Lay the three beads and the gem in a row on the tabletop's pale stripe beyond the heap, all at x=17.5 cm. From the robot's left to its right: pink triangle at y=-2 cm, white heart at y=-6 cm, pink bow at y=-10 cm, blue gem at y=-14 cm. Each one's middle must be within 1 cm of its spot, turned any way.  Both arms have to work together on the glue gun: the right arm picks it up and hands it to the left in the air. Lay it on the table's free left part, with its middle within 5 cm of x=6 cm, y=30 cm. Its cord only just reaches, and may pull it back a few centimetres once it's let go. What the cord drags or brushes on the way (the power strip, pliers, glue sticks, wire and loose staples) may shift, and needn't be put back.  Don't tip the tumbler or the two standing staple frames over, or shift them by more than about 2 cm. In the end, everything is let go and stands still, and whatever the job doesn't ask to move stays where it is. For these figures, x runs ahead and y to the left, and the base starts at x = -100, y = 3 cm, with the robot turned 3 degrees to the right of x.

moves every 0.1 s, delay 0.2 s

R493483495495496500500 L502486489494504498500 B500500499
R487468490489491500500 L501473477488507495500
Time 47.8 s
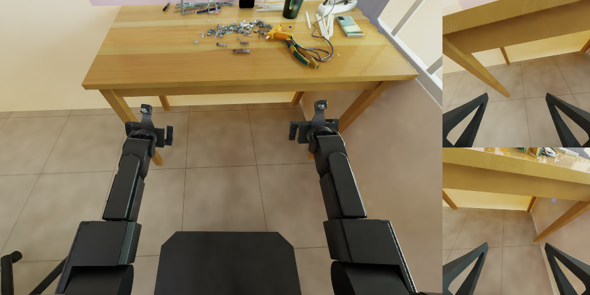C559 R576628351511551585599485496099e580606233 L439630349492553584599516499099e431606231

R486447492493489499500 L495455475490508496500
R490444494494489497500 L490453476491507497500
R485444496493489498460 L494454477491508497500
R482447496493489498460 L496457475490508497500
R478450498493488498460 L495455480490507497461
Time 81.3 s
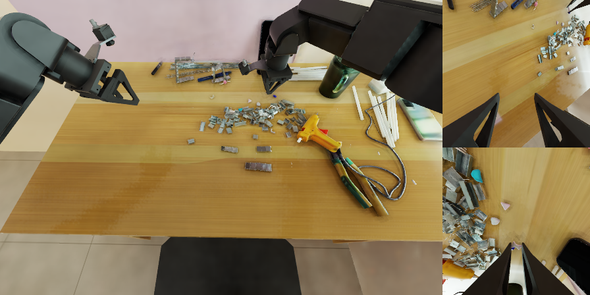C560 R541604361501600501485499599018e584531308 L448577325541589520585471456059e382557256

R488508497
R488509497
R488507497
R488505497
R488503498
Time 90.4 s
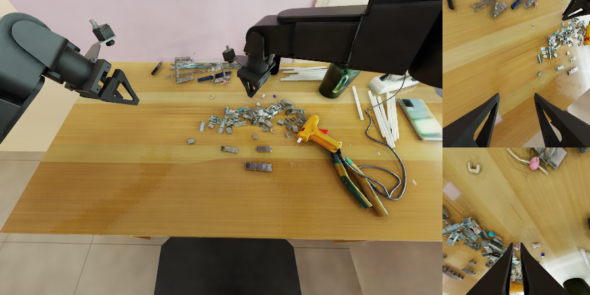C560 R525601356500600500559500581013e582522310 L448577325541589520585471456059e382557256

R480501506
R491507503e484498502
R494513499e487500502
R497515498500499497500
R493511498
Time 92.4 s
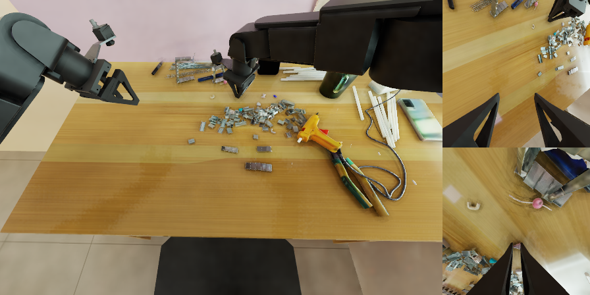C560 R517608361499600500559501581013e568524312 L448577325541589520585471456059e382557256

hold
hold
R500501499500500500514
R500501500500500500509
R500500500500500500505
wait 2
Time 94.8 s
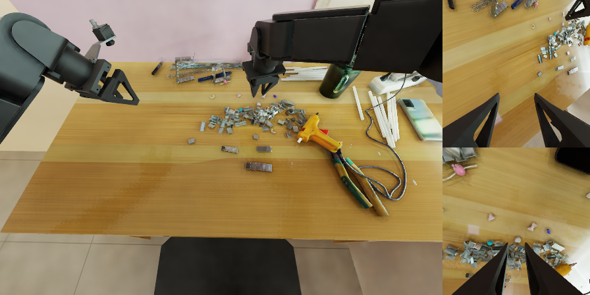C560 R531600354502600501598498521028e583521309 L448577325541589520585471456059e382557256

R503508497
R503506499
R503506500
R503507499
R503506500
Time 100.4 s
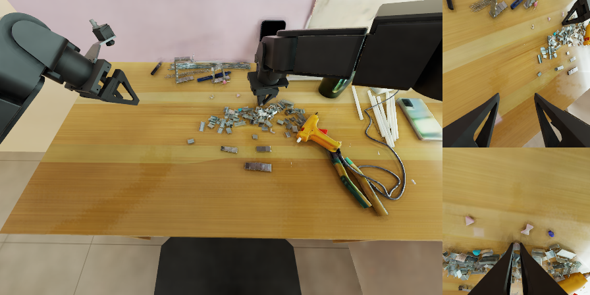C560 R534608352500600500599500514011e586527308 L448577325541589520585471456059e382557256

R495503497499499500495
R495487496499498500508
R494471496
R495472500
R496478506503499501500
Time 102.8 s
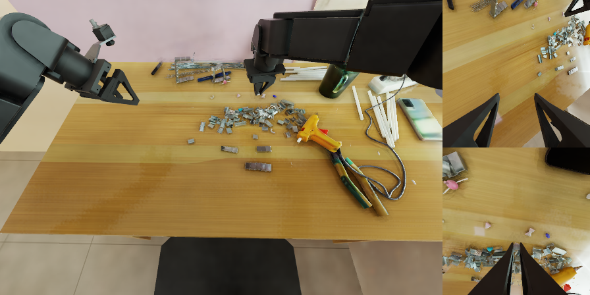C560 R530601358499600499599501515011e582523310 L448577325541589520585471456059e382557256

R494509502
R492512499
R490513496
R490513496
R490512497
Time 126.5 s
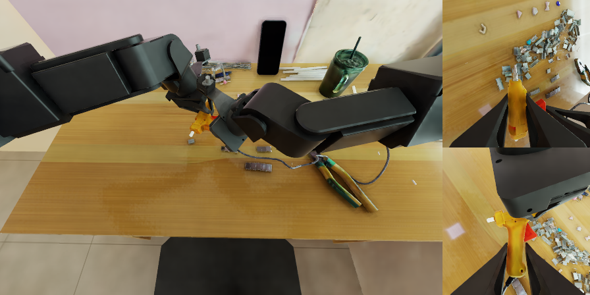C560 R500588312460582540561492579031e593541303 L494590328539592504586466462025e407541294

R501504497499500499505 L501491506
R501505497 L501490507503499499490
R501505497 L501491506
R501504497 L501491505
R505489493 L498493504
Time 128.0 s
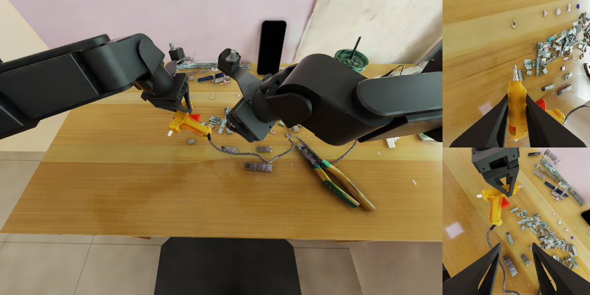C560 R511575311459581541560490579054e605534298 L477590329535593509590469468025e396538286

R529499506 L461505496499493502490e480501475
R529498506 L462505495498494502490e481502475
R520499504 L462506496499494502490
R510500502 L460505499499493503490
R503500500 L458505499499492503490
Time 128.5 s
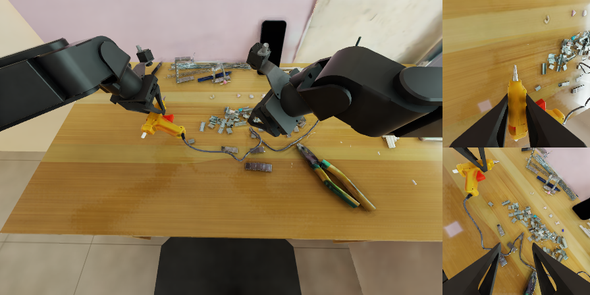C560 R521575314459581541560490579054e617531290 L462591328531594511593472477025e387536276

R503500500 L458509501499492503490
R503500500 L457512502499491503490
R503500500 L462513502499492503490
R503500500e504505496 L465516504499492503490
R503500500e503505496 L469519505499492502490
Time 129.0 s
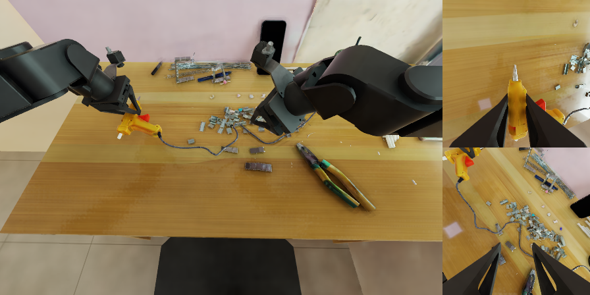C560 R523575314459581542561490578054e618531289 L443592329526595515596476486025e380533267

L470520504498492503490
L478513501498494502490
L485514500499497501490e499507495
L489517498
L489520497498497501490
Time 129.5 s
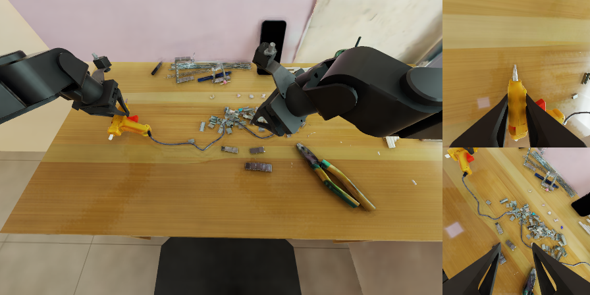C560 R524575314459581541562491578054e619532288 L434597332523596517597478494025e379533264

L491516499498497501490
L492514499498498501490
L493514498
L494514497
L495515496
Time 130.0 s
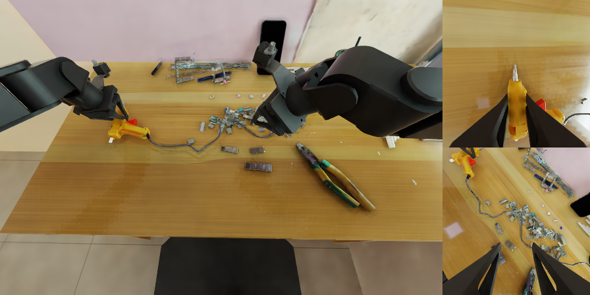C560 R524575314459581542562491578054e619532288 L431602333522596517598478496025e378535263

L496515496
L497513496
L496510496
L496508496
L496508496
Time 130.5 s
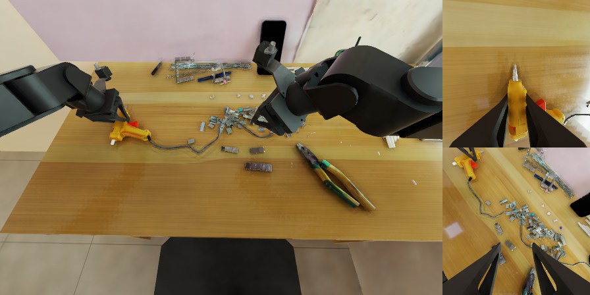C560 R524575314459581542562491578054e619532288 L430605333522596518598478496025e379537263

L496508496
L496508496
L497506497
L498503498
L499502499
L499502499
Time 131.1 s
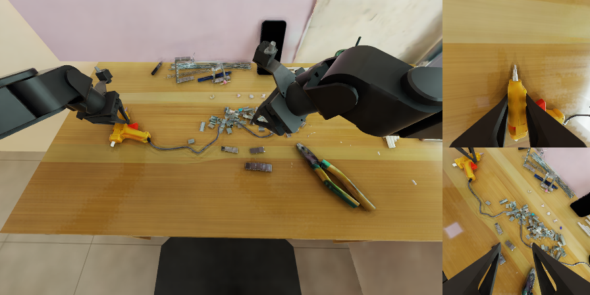C560 R524575314459581542562491578054e619532288 L430606332522596517598479497025e379537263

L499502499
L499502499
L499502499
L499501499
L499502499
L499502499
L499502499
L499502499
L499502499500499501524
L499501499500499501524
L499502498499500500521
L500500500500500500505 B500500500
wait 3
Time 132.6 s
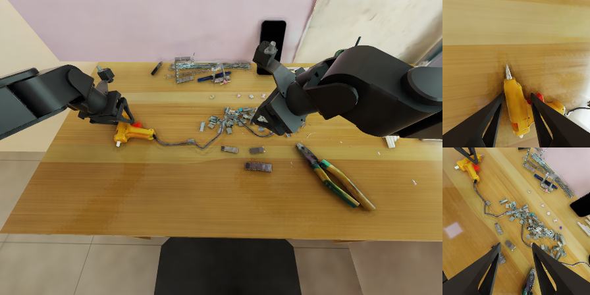C560 R524575314459581542562491578054e619532288 L431606332523596517597478495047e379537263

hold
L493477498
L488454497
L486437493
L490431489505500499500
L499458490503502499500
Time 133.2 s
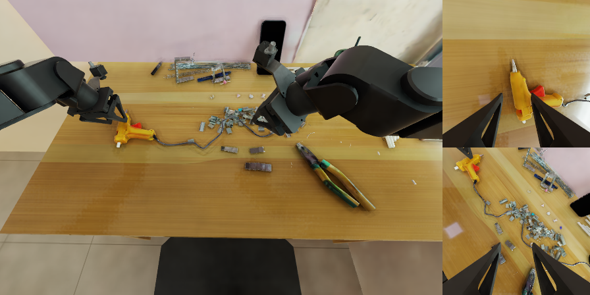C560 R524575314459581542562491578054e619532288 L427598330521597514598480496048e377534261

L504480498503502499500
L507493501
L506493501
L506494500
L506494501
L505494501
L503495501
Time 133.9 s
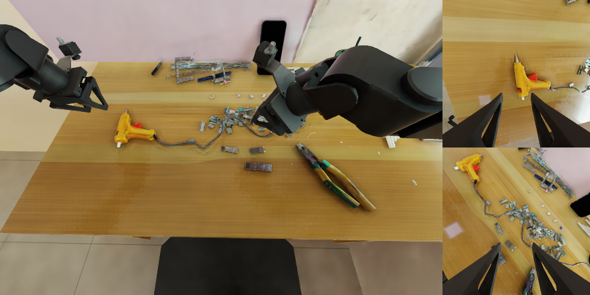C560 R524575314459581542562491578054e619532288 L424586327521596517598480496048e374527255

L501497500
L501498500
hold
hold
hold
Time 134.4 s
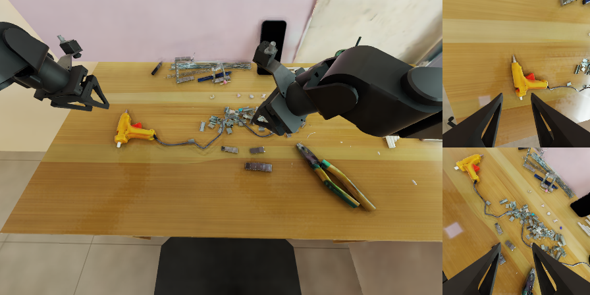C560 R524575314459581542562491578054e619532288 L426585327521596517598479495048e374527255

hold
hold
hold
hold
hold
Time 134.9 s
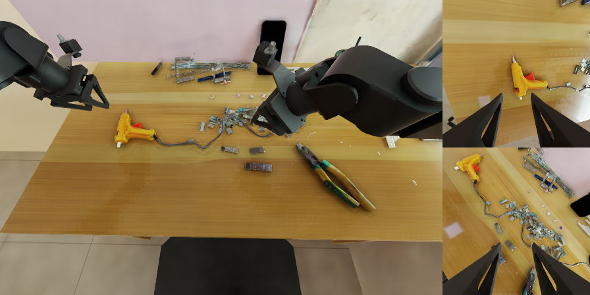C560 R524575314459581542562491578054e619532288 L426584328521596518598479495048e374526255

hold
hold
hold
hold
hold
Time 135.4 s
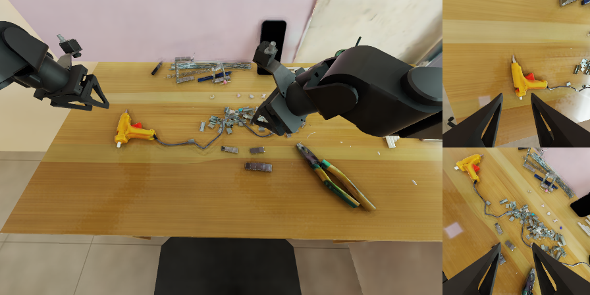C560 R524575314459581542562491578054e619532288 L426584328521596518598479495048e374526255

done
